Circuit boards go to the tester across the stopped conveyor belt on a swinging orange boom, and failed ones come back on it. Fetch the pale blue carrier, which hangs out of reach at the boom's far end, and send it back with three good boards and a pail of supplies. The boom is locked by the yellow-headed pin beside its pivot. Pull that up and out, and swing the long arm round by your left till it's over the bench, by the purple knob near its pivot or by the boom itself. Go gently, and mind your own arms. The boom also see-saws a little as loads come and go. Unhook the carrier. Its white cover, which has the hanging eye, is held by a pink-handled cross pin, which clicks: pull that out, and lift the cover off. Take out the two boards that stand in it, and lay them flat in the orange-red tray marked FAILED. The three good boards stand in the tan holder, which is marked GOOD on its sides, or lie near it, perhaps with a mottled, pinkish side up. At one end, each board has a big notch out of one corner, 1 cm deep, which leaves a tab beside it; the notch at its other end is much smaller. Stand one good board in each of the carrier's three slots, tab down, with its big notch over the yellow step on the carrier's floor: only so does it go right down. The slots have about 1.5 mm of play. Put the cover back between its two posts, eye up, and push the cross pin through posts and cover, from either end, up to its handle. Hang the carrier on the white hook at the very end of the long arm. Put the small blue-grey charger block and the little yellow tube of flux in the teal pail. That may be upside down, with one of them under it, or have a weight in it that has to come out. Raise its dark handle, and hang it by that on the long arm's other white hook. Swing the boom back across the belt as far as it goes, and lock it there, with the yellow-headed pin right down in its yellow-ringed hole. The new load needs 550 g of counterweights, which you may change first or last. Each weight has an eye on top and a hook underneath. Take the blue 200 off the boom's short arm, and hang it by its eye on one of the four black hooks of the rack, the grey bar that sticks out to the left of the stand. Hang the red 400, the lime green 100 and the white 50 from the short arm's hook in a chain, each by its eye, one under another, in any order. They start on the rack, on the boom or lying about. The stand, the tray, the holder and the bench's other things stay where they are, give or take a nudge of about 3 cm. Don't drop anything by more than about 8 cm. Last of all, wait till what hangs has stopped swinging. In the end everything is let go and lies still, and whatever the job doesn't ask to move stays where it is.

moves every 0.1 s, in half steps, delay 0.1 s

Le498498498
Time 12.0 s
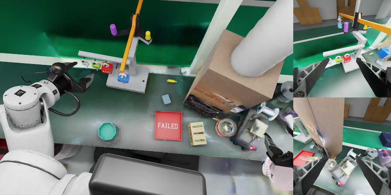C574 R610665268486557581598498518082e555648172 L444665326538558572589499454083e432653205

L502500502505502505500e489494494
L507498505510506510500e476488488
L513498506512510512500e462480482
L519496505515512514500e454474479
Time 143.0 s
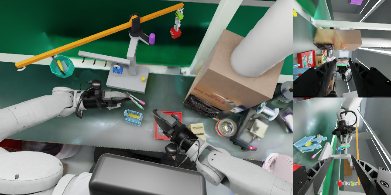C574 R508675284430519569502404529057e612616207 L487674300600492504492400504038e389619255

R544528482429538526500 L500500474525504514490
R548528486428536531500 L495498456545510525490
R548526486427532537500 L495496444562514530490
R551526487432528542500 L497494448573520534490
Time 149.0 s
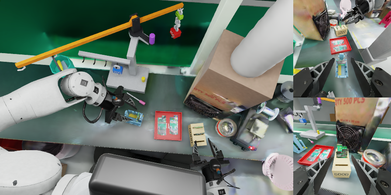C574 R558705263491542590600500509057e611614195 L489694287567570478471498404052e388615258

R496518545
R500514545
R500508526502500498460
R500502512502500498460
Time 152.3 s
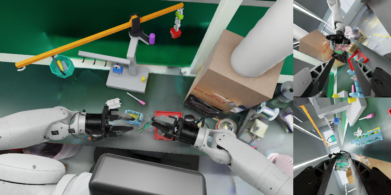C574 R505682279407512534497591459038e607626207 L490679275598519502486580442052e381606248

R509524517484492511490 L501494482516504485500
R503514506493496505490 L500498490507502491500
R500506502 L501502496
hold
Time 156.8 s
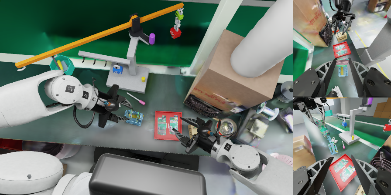C574 R530689277433551553565508575056e615601200 L488676285568572486470510405038e381601252

R504500497509496490500 L502558510484500501490
L503570506e518556501
L502556498e513542494
L503538495
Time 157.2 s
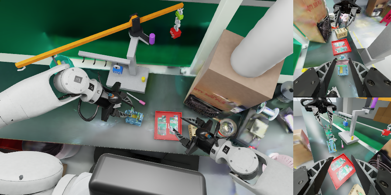C574 R530689277435553554564500577056e616600200 L488685288567571480470501405038e385611255

L504518497
L502506498
hold
hold
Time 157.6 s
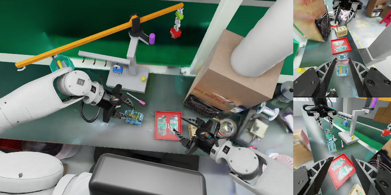C574 R530689277435553554564500577056e616600200 L488690288567571479471500404038e386615255

hold
L502502498500496500490
L504502497498494502490
L501510496
L502518500
L502524500
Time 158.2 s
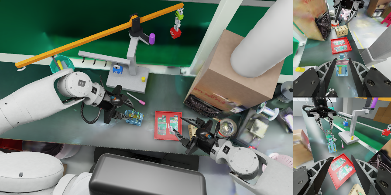C574 R530689277435553554564500577056e616600200 L489692287567572480473499404038e387616254

L502524500
L502530500
L502538500
L502542500
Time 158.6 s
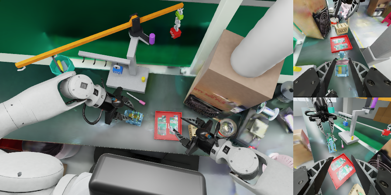C574 R530689277435553554564500577056e616600200 L489697287567572480473499404038e388619255

L502542500
L502534500
L502524500
L502510502
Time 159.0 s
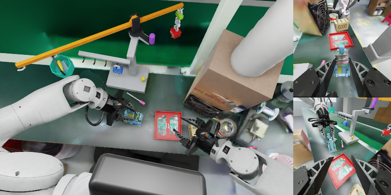C574 R530689277435553554564500577056e616600200 L488705287567572480473499404038e390622255

hold
hold
hold
R511502496500510500500 L502500500500500498516
R525502492498522498500 L502500500500500498516
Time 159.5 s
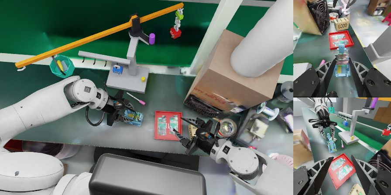C574 R530689277435553554564500577056e616600200 L489706287567571480473499404038e390623255

R541510481496540499500 L496486501500500500513
R554514474496554501500 L492470503
R563532467494560499500 L485454507
R570542470494562499500 L481444507
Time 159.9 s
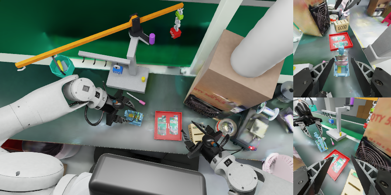C574 R542691274458554573586499551056e616598198 L488702287568571480473499404052e389621254

R559548476494554501500 L483454507
R551552479496544501500 L487470506
R536538488498532500500 L494484503
R523528492498522498500 L496494503
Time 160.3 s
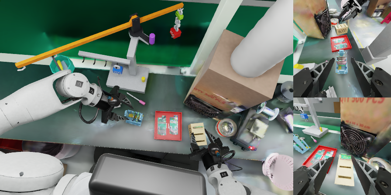C574 R554699271485556581598500518056e614604197 L486694288568571480473499404053e386615254

R510512498500510500500
hold
hold
hold
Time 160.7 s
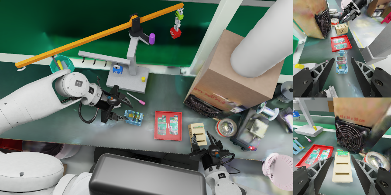C574 R557703270492557582600500509056e613608196 L486694288567571480473499404053e386615254

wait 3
R500508512
R500516522
R498518535
R499520541
R500516535
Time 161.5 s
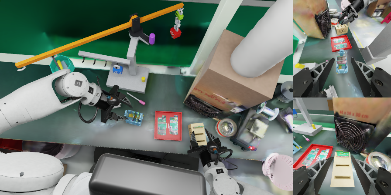C574 R557706272492558581600500509056e612611196 L485694288567571480473499404053e386615254

R499512529
R499506516500498500460
R500498510500498500460
R503496506502500498460
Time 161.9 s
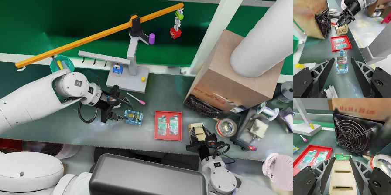C574 R556709277491558581599501510040e611615197 L485694288567571480473499404053e386615254

R501498504502500500464
R501498504500500500464
R501498504500500500464
R501498504
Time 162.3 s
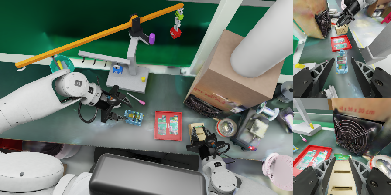C574 R556709277492558581599500510038e611615197 L485694288567571480473499404053e386615254

hold
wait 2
R500478502 L502498498495488497500
R500458502 L503496493491474493500
R500432502 L499498484482458489500
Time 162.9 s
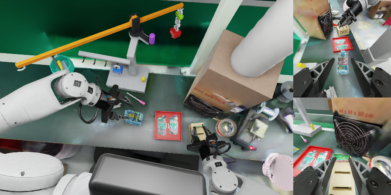C574 R556706278492558581599500510038e612613197 L486693289570569484479498402053e385613253

R498416500 L496496478475444484500
R474418502508504521490 L493498473468436479500
R452426504513508542490 L494498466463432474500
R431462502515508562490 L494500463460434470500
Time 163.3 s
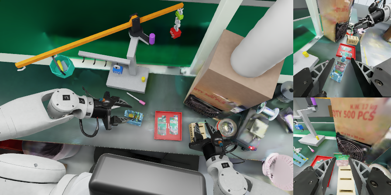C574 R553690279488552584599510508038e614604197 L487689288583555507520481404053e381605248

R417490502515508577490 L495502460457438465500
R417506502512506581490 L498500464456442459500
R419506502510502582490 L500500465458444454500
R417506504508496582490e455584473 L501500467457448449500
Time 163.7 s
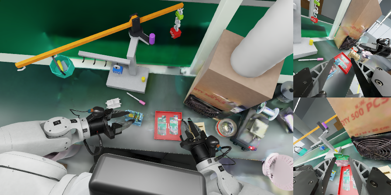C574 R538685281470532590582556508038e612612196 L487687284587538530547450427053e380603244

R416504506506492582490e442590469 L502498465458452442500
R424504507502490581490 L503498469462456444500e520568430
R426504507501488577490 L505498471464462441500e527568420
R438506507498486561490 L502498477471468448500
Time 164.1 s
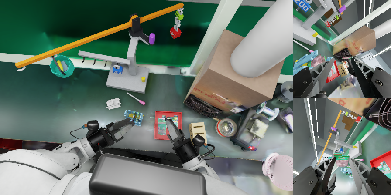C574 R520685282453504588534593514038e601629192 L487685279583514553538416462053e382615234

R448504507498486549490 L501502482476476457500
R466504504499488533490 L502500487485484470500
R476504502498492523490 L503500491488490480500
R488504500498496511490e483512495 L503500493494496489500
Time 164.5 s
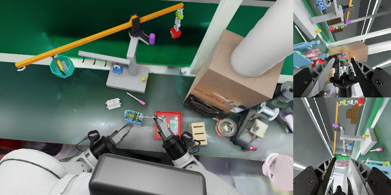C574 R508684283446484583494599515038e591641194 L487684276574498567513402483053e388625223

R494502499e490506491 L501502496
R502506498
R499506496
R497504496
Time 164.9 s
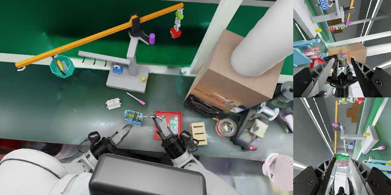C574 R508684284445482582491598515038e590642194 L487684276573497568510402485053e389626222

R497502496
hold
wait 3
L512502510502500498500
L522504523501498494500
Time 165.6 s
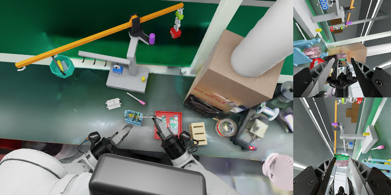C574 R507685283445483582491598515038e590642193 L488684276573497568509402485053e389627222

L532500533503498493500
L537498536503500495500
L530496531
L522494525
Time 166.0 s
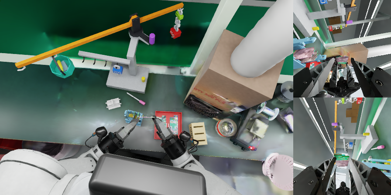C574 R507685283445483582491598515038e590642193 L493684281572493569506401484053e393632222

L512498512500500500460
L507498503500500498460
L502498500500500500462
L502498500500500500463
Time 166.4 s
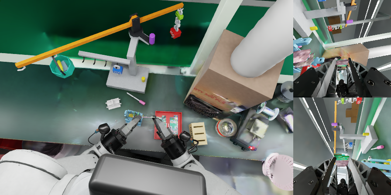C574 R508685283445483582491599514038e590642193 L495684284572493569506401484038e394633223

L502498500500500500463
L502498500500500500463
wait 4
R500500500500500500520
R500500500500500500520
R500500500500500500517
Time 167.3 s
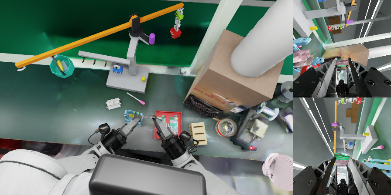C574 R508685283445483582491599514040e590642193 L496684284572493569506401484038e394633223

hold
hold
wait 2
R511504484
R523508466
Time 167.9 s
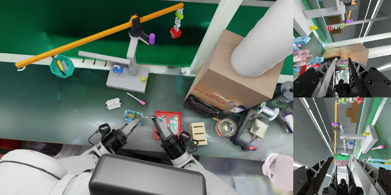C574 R508684283445482582490598515057e590642193 L496684284572493569506401484038e394633223

R541516452503500481500
R550518447506498462500
R544510470514494437500
R532504499518490418500
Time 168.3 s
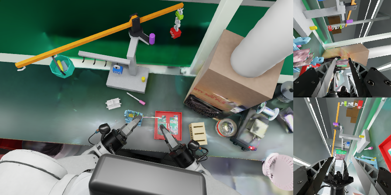C574 R515688274441491581510598518057e597634191 L496684284572493569506401484038e394633223

R530494511524484415500 L498498500506506511490
R530492511526478416500e549424514 L496496501510512523490
R531494513527474418500e540426511 L490488504519522541490
R533494513527470420500 L489484506528530556490
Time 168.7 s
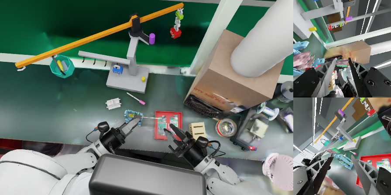C574 R522689274434519572562569539057e608619194 L495684284577499564517404479038e390629226

R531492513528464424500 L483478509537538563490
R529492515526462429500 L481478509539542564490
R525492514523466443500 L482478511541548562490
R520490513519470456500 L482476511542552558490
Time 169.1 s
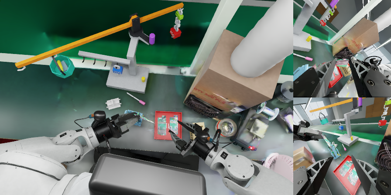C574 R527690275433542561573526563057e614606197 L493682284586521547544424452038e382613238

R516494511515478467500 L480476514544558553490
R510492510511484480500 L482476513543562547490
R505496507505492491500 L483474517544564541490
R503496506 L483474519541568538490
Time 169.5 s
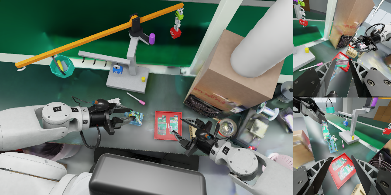C574 R530689276434553554564501577057e615601199 L489678285586549515534466412038e379595248

R503496504 L483474519540570532490
R503496504 L486474523539572526490
R501496504 L491500520529560517490
R501496504 L500518522522544508490
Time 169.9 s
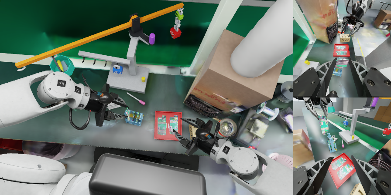C574 R530689276434553553563501577057e615601199 L484676286574566489492492401038e380596249

L504550511509522505490e523584504
L509568507e521572494
L507562495
L505544493
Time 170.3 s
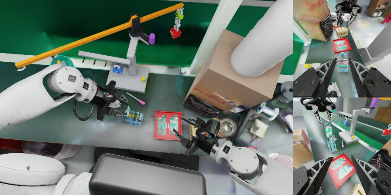C574 R530689277434553554563500577057e615601199 L484686289568571482473501404038e384613251

L501522496
L501506496
hold
hold
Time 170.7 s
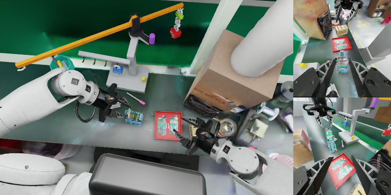C574 R530689277434553554563500577057e615601199 L484690289568571481473500404038e385616250

hold
L500500498498496502490
L500510498
L499518496
L500524500
L502524500
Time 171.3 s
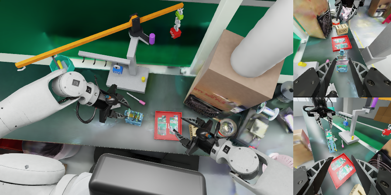C574 R530689277434553554563500577057e615601199 L484692289567572482475499403038e386617250

L502530500
L502538500
L502542500
L502542500
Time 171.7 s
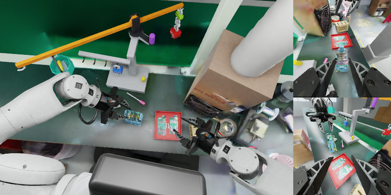C574 R530689277434553554563500577057e615601199 L484698288567572482475499403038e387620250

L502532500
L502524500
L502512502
L502504502
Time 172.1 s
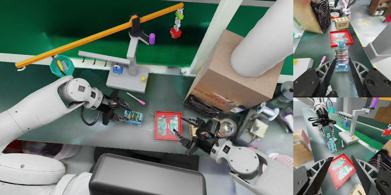C574 R530689277434553554563500577057e615601199 L484705288567572482475499403038e389624249

hold
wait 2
L500500500500500500516
L500500500500500500516
L500500500500500500513
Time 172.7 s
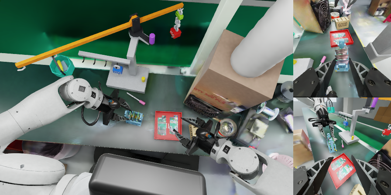C574 R530689277434553554563500577057e615601199 L484705288567571482475499403039e390625249

hold
hold
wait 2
L494480501
L490462504
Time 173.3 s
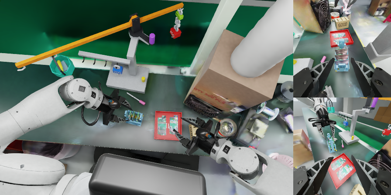C574 R530689277434553554563500577057e615601199 L484705288567571482475499403052e390625249

L473442511500496500490
L464428512500492500490
L429468534504470497494
L403512551503450491500
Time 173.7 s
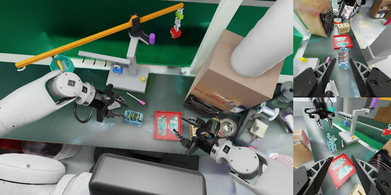C574 R530689277434553554563500577057e615601199 L481694290569570484478499402044e385616249

L392562543497448494500
L402586535497454494500
L433584522497466492500
L454578514495474493500
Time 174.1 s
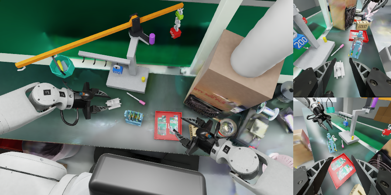C574 R530689277434553554563500577057e615601199 L461703303575564514516502401043e381606245

L474554513497484494500
L483536509499490496500
L495516505
L498506500
